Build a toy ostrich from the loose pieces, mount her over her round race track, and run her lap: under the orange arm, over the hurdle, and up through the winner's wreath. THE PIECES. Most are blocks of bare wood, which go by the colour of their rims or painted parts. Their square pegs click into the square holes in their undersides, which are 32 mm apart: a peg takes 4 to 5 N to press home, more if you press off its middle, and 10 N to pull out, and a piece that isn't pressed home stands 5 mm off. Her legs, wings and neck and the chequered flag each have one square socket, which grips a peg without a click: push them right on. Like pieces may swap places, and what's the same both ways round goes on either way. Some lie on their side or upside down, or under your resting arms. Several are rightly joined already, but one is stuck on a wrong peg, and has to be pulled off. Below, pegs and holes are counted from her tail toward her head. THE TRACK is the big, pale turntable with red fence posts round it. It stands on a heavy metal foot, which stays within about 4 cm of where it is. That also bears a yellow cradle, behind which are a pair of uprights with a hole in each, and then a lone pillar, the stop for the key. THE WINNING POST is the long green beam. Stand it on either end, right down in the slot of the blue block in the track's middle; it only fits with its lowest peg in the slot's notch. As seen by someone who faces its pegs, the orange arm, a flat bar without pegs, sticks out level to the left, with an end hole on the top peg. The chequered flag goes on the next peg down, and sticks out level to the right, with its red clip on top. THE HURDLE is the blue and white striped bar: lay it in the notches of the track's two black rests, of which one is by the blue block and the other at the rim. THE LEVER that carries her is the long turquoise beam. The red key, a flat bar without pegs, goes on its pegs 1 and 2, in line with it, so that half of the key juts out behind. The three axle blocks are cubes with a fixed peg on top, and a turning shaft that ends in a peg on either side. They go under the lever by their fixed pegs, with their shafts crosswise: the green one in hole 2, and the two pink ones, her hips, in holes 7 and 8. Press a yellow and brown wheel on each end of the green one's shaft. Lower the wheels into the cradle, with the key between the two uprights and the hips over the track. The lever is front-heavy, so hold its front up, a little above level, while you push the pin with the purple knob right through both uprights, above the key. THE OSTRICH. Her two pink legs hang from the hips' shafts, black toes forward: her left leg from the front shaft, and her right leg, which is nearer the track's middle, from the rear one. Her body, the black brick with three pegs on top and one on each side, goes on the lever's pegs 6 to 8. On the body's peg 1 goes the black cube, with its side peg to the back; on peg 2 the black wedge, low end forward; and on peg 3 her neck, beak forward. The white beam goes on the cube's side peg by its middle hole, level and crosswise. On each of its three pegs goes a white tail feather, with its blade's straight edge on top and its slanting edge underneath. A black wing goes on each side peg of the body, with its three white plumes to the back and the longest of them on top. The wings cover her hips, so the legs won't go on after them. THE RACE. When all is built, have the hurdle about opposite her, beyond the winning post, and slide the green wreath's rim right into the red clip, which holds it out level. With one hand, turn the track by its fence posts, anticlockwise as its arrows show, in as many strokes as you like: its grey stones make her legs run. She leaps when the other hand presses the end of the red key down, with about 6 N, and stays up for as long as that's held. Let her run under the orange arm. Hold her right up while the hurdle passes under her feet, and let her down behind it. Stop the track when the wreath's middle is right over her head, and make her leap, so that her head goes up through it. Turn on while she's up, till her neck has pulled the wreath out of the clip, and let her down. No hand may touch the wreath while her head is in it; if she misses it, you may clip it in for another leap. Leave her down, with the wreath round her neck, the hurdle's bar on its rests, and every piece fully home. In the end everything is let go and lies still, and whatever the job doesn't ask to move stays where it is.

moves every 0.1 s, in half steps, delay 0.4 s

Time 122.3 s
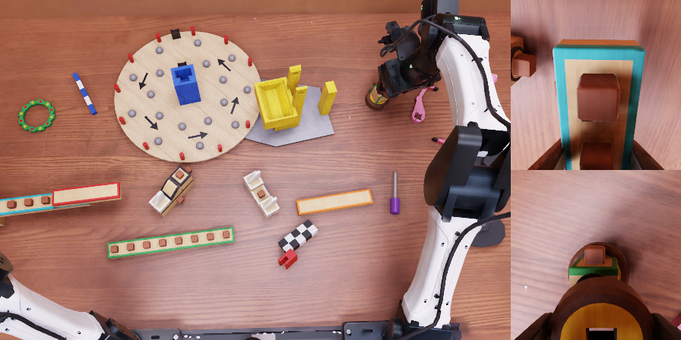C571 R578700372487597519595507532051 L376703304502600498487502599031

R493472505507502491500
R494472502505502492500
R494472502506502493500
R494472502505502496500
R494472502505502496500
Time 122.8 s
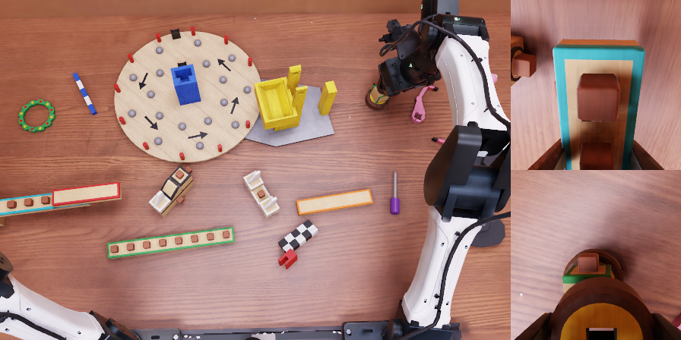C571 R578700374488597522595504531051 L376703304502600498487502599031

R494472502505502496500
R494472502505502496500
R494472502505502496500
R494472502505500496500
R494472502505500496500
R496472501505500496500
R496472501
R496472501
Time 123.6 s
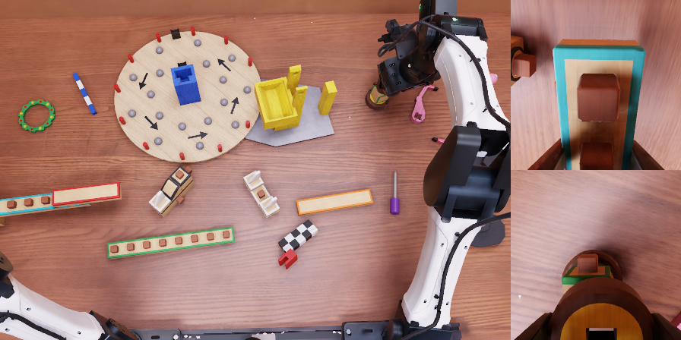C571 R578700374489597522595503531051 L376703304502600498487502599031

R488462502507502495500
R482452503509502495500
R484452504509502496500
R493454505509502496500
R504460505507502497500
R504464505507502497500
R504464505508502499500
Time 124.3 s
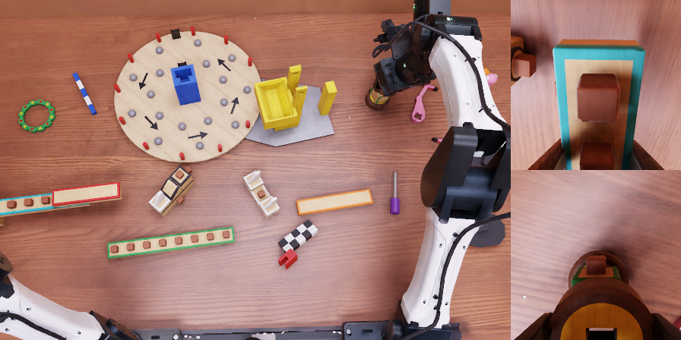C571 R575699374491597522595502532051 L376703304502600498487502599031

R504464505508502499500
R503466503508502499500
R504464505508502499500
R503464507508502499500
R504462509508502499500
R504462509510502498500
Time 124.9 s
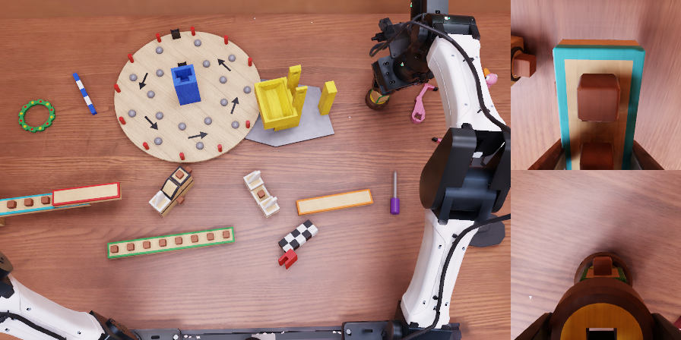C571 R575699373491597522595501532051 L376703304502600498487502599031

R504460509510502498500
R503462507508502499500
R504468509508502499500
R507472512508502499500
R509478512508502499500
R509482514508504499500
R509482514506504498500
R507484508
R508484510
R508484510
R508484510
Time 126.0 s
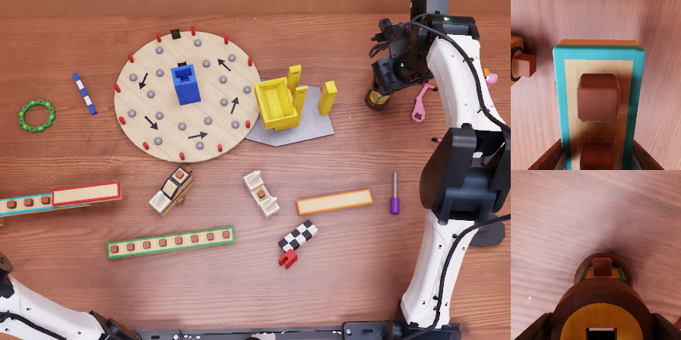C571 R576699374491597523595501531051 L376703304502600498487502599031

R508484510
R508484510
R507484508
R505484509
R505486509
R505484509
R507484508
R507484508
R505486509
R506490511
R506492511
R506496511
R505502509
R505506509502502499500
R506512504498502501500
R505514502
R505514502
R504520500
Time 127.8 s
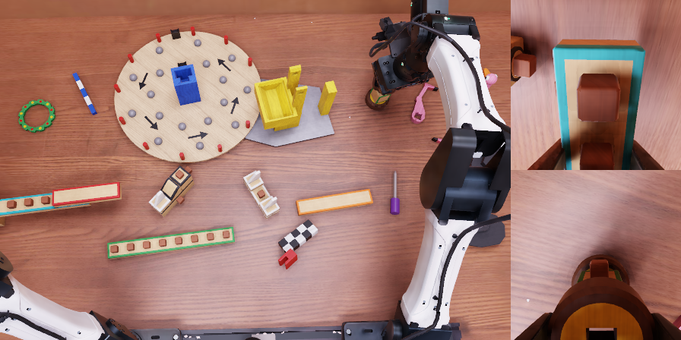C571 R576698374492597524595500531051 L376703304502600498487502599031

R504524500496500500500
R503520501
R504514500
R505510502
R506506504
R505504507
R505504507
R505504507
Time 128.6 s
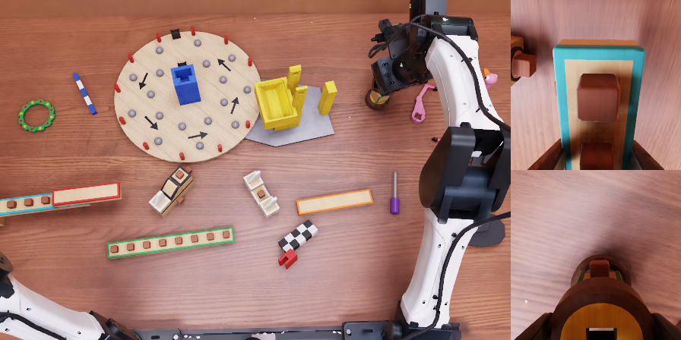C571 R576700374492597522595501531051 L376703304502600498487502599032

R505506507
R505506507
R504504505
R504502505
R504502505
R504502505
R504502505
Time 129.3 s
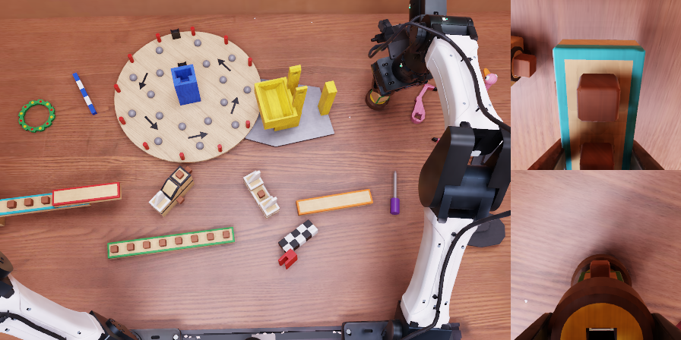C571 R576700374492597522595501531051 L376703304502600498487502599032

R503502503
R503502503
R501502504
hold
hold
R503504501
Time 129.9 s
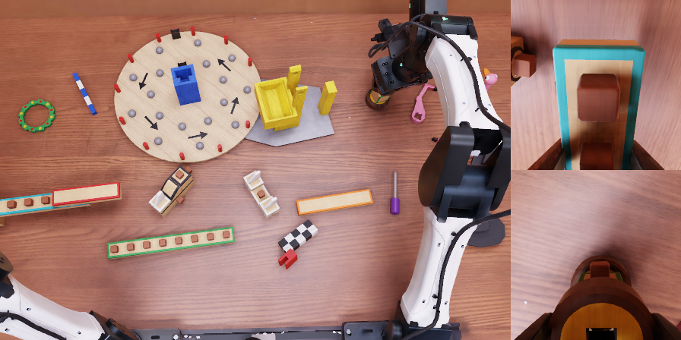C571 R576700374492597522595501531051 L376703304502600498487502599032

R503504501
R502504499
R502504499
R500504500
R502534493494500500500
R501562487487500500500
R503566484487500500500
R503586467478500500500
R502592450472500500500
R504616430461502500500
R504638413451502499500
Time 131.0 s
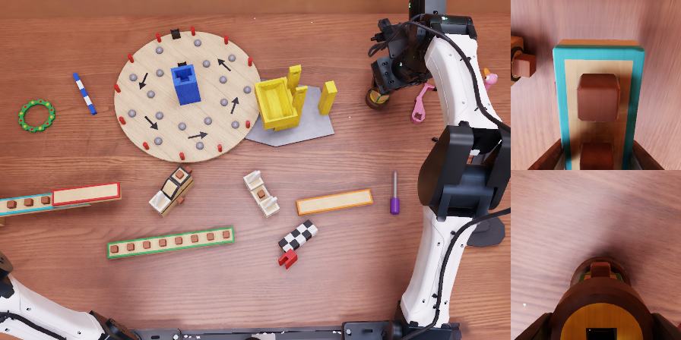C571 R576703375492597521595502531051 L376703304502600498487502599032

R505632417452500499500
R505630421454500498500
R505632421454500498500
R505632421454502498500
R505632421454502498500
R505632421454500498500
R505632421454500498500
R505632421454500498500
R505632421456500497500
R505632421454500498500
R505632421454502498500
R505630421456502497500
R505630421456500497500
R500500500500500500500
hold
R500508496
R500510494
R500510494
R502510493496500500523
R502510493496500500523
R500508496498500501513
R500506496
R500504496
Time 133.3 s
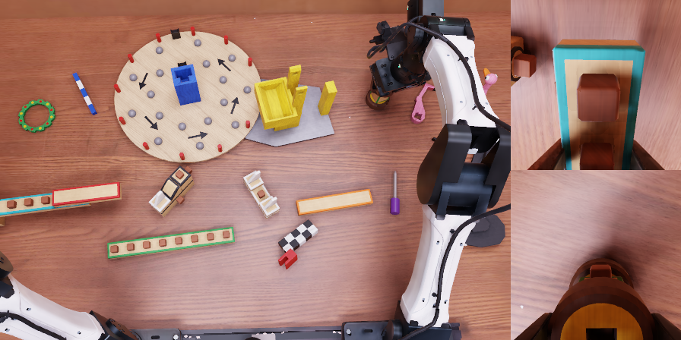C571 R576703374492598520595502531066 L376703305502600498487502599032

R499504496
R500504496
R500504496
R499504496
R499504496
R500504496
R500504496
R499504496
R500504496
R500504496
R500504496
R500504496
R500504496
R500504496
R499504496 L498506501499500498490
L494510500
L491516499
L491516499
L494516500
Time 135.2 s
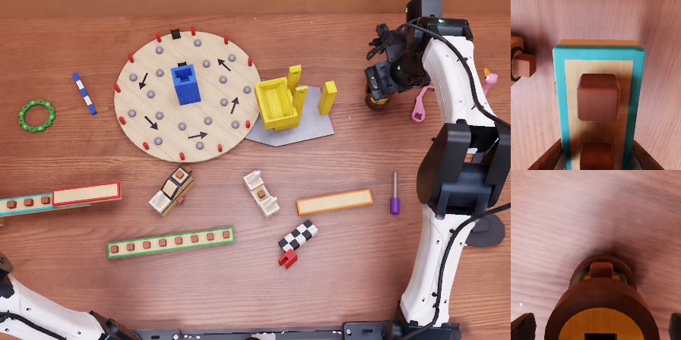C571 R576704373492598519595502531073 L376703305502600498487502599031

L496516501
L497516503
L497516503
R500496500 L498516501
R500496500 L498516501
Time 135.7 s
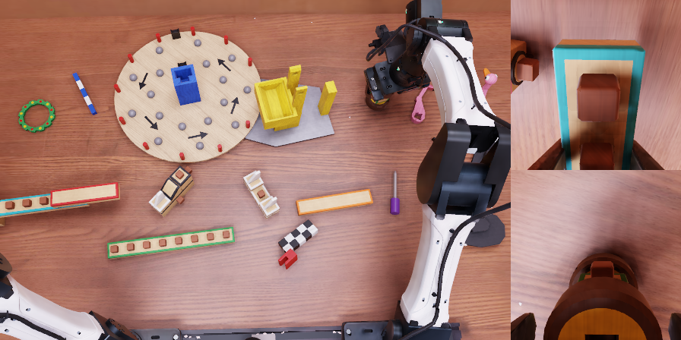C571 R576704373492598518595502531073 L375703304502600499486502599031

R502494499 L498516501
R501492502 L498516501
R501492502 L498516501
R501492502 L500512500
R501492502 L501506502
R501492502
R501492502
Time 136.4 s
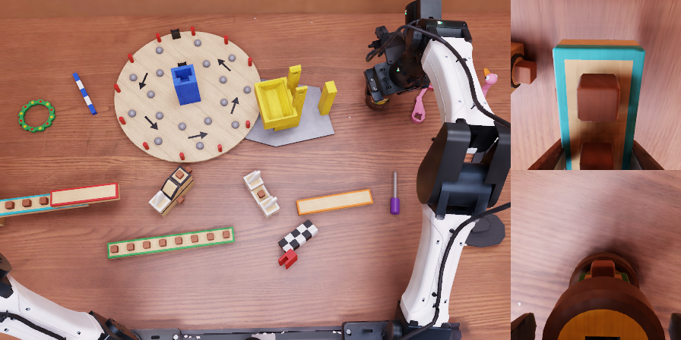C571 R576705373492598518595502531073 L375705304502600498487502599031

R501492502
R501492502 L497504503
R501492502 L496510501
R501492502 L498510501
R501492502 L501506497
R501492502 L503504497
R501492502 L503502497
R501492502 L503502497
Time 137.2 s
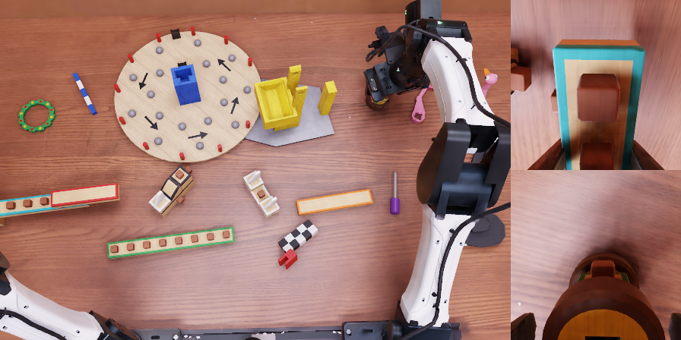C571 R576705373492598518595502531073 L374706305502600498487502599031

R501494502 L503504497
R501494502 L503504497
R501494502 L503502497
R501494502 L503502497
R501494502 L503504497
R501494502 L503504497
R501494502 L503502497
R501494502 L503504497
R501494502 L505506496
R501494502 L506506493
R501494502 L508506493
R501494502 L510506492
R501494502 L509506490
L510506492
L510506492
L510506492
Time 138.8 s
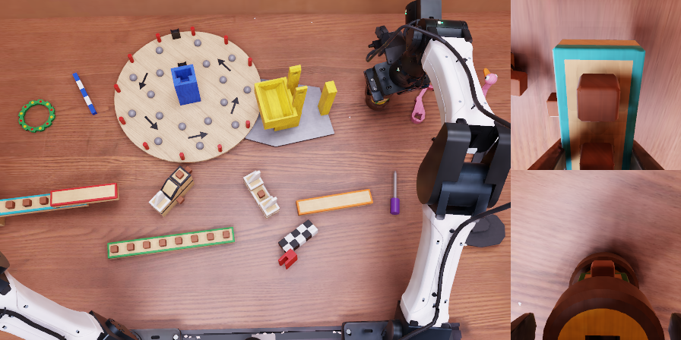C571 R576705373492598518595502531073 L374706305502600499487501599031

L510506492
L510506492
L510506492
L510506492
L508504493
L505502496
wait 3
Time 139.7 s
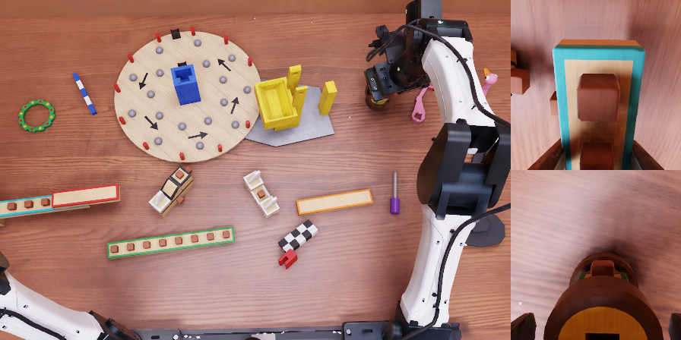C571 R576704373492598519595502531073 L375707304503600498487503599031

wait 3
L500496500
L498496501
L498496501
L498496501
L498496501
L498496501
L500500500499500498490
L500504500
L500504500
L502506499497500497490
L502506499
L500506500
L497506503500500500490
L497506503
L506518498497502497490
L512528491495502493490
L515536490492500490490
L515534490492500490490
L502512499497500497490
L494494507501500504490
L494494507
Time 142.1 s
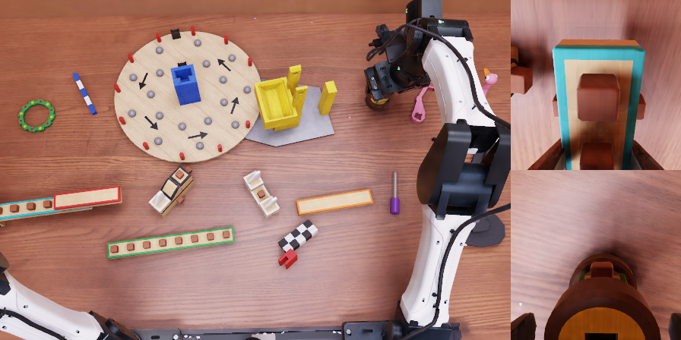C571 R576704373492598519595502531073 L376709303504600497487503599031

L495496504
L495496504
L495496504
L495496504
L495496504
L495496504
L495496504
L495496504
L495496504
L496496506
L496496506
L495496504
L509522495496500495490
L520548484492500490490
L529564476488500485490
L541578467483500478490
L551584459479500474490
L559596452475500469490
L559594452476500471490
L559594452476500471490
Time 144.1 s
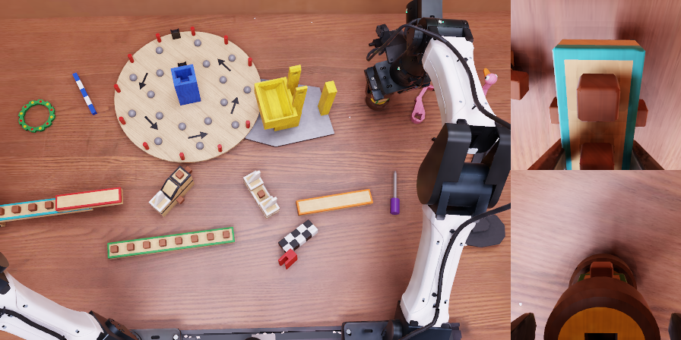C571 R576704373492598519595502531073 L375710304504600498487503599031

L546574463481500477490
L531554473485500484490
L516528485493500492490
L501500497500500500490
hold
L503502497
L503502497
L504502499
L504502499
L503502497
L503502497
L503502497
L503502497
L503502497
L503502497
L503502497
L504502499
R504470500 L504482499
R506440500504500499500 L504460499
R511442494517502504500 L510440481497506499490
R509460479522504509500 L512422470501510502490
R506480466517502511500 L507424472504512505490
R499506464516502515500 L511444455504514505490
R492528469520500518500 L525468437499520503490
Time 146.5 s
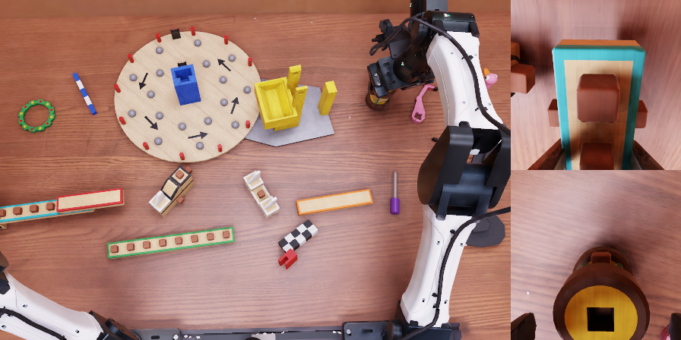C571 R577697374492597522595501530073 L378708302507600495488506599031

R488538464518498519500 L538486424496522500490
R489538459523498521500 L531506429497520499490
R490538461530496523500 L522522434499516498490
R489542455533496524500 L506530459500510500490
R488546451533494524500 L496530482502506499490
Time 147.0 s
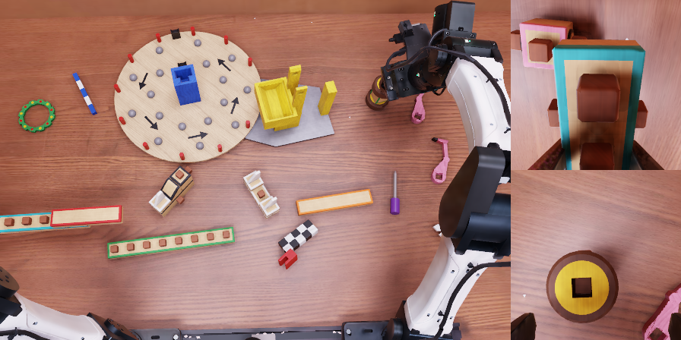C571 R580694370488589545596499527073 L382697291505600497497503600031

R483550449532492522500 L494518496
R481552449532490522500 L502512495
R477562457525490521500 L507512491
R475568462513490518500 L508510493
R473572469504490518500 L508510493
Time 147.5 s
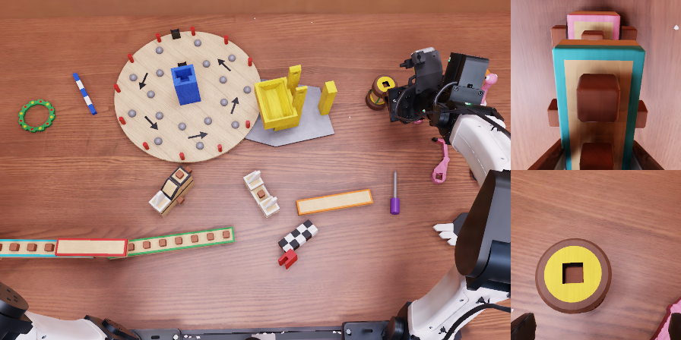C571 R583697366482570569596498527073 L381701286502600499501501600031

R476584471497490516500 L508510493
R479582467490492514500 L508510493
R480566475490494512500 L508510493
R478548487491496510500 L506510493
R480544493492496507500 L505508496
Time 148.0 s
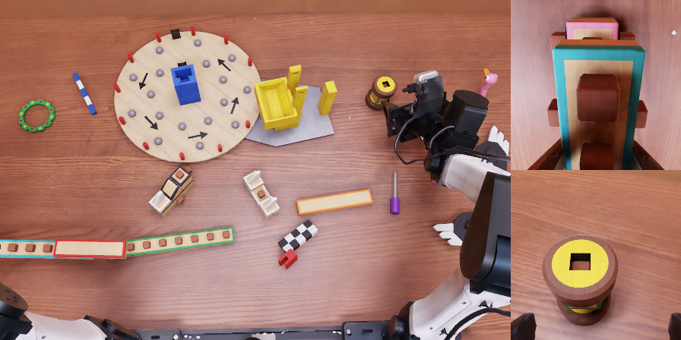C571 R582701365476551582595496531073 L381701286502600499502501600031

R477542496492496507500 L503506497
R479538501494496507500 L502504499
R480534503494496507500 L502504499
R480532503494496507500 L502504499
R479530501494496507500 L502504499
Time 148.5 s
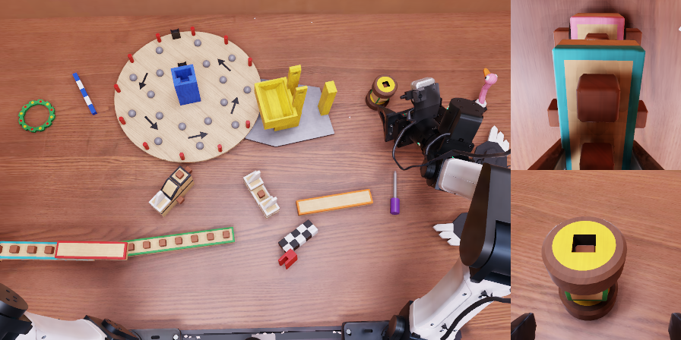C571 R581704364474551582595498531073 L382702285503600499502501600031

R480532497493496505500 L502504499
R480532497493496505500 L502504499
R479534495493496505500 L502504499
R481534494493496505500 L502504499
R482534496493496505500 L502504499
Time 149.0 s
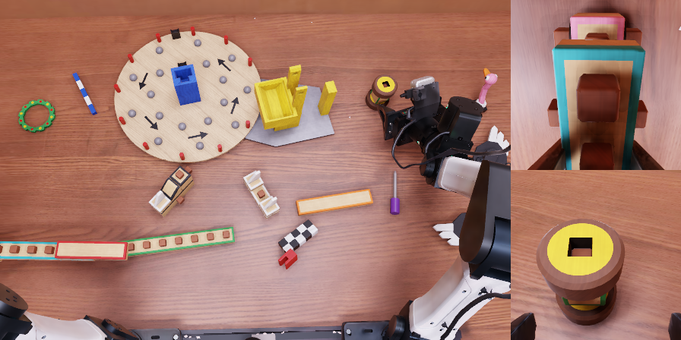C571 R581704365474550582595498531073 L382702285503600499502501600031

R481534494493496505500
R482534496493496505500
R482534496493496505500
R482534496493496505500
R482532496493496505500
R482532496493496505500
R485526495495496504500
R488520496
R487520494495498504500
R487522494495498504500
R488520496495498504500
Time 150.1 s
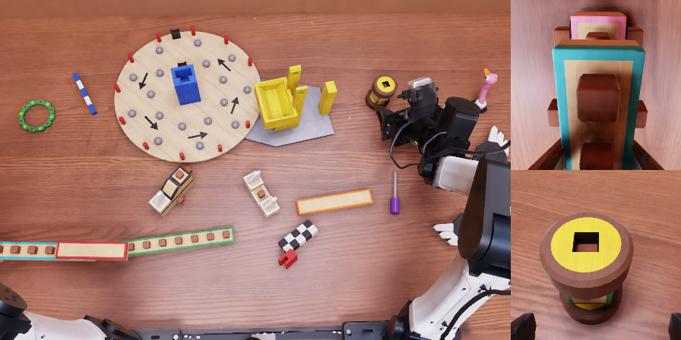C571 R581706365473551582595499532073 L382702285504600498502502600031

R487520494
R488520496
R487522494
R487522494
R488520496
R487522494
R488520496497498503494
R487520494497498503494
R487522494495498504491
R486524492495496504494
R486524492494496502500
R486526492494496502500
R486524492494496502500
R486524492494496502500
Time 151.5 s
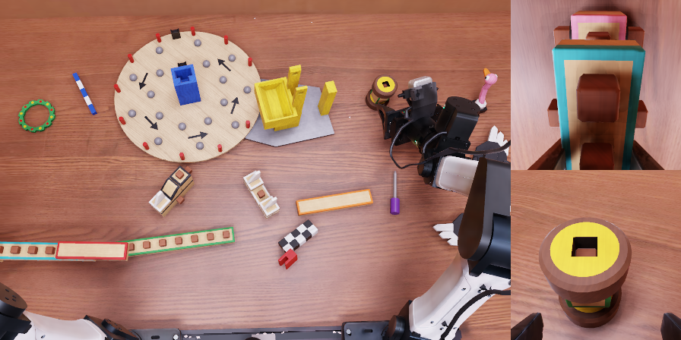C571 R581705366473550582595499531062 L382702285504600498502502600031

R486524492494496502500
R486524492494496502500
R479532501
R476536509496498501500
R478530515
R489518515502504499500
R498512518502506499500
R500512517
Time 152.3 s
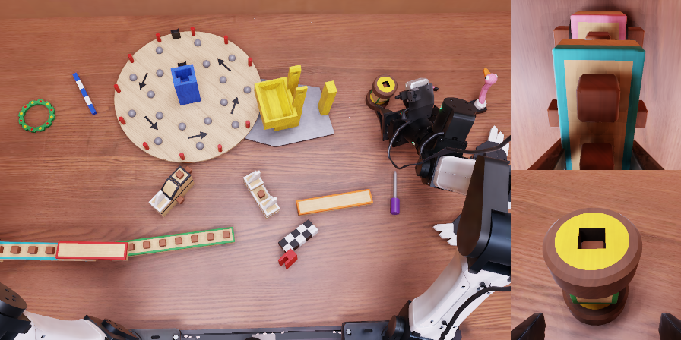C571 R577710366471552580594500534062 L382702285504600498502502600031

R500514517
R498512518
R498512518
R501510515
R504506509
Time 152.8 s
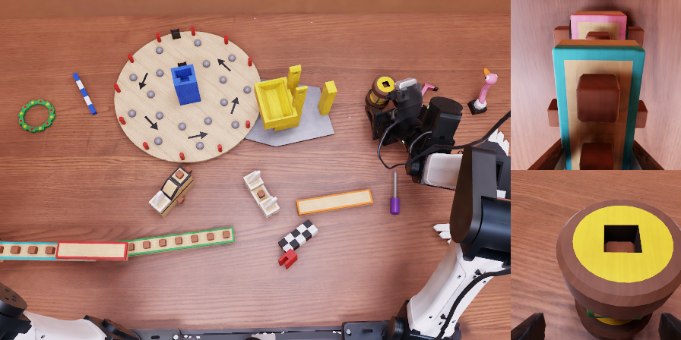C571 R575712369471551581594500534062 L382702285504600498502502600031

R504506505
R503504503
R503504503
R503504503
R503504503
